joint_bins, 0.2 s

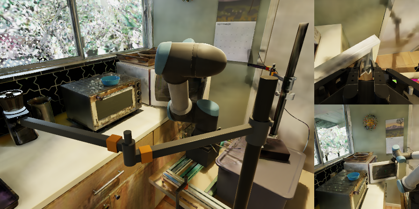R joints -242 -128 141 -139 -109 24, 208 -272 286, -2 -64 -77, -100 3 1, 22. Camera -422 823 642, 63 -65 -42, -72 -69 0

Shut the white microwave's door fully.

122 132 128 120 137 117 65
